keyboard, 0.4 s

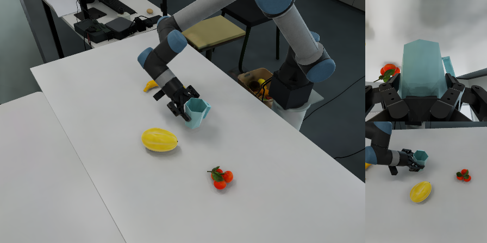R 46 855 927, 65 59 -48, 60 0 80, 74. Camera 955, 0 70 72, 100 0 0

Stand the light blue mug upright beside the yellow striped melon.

> a3 f13 s7 k3 e3 l5 x40
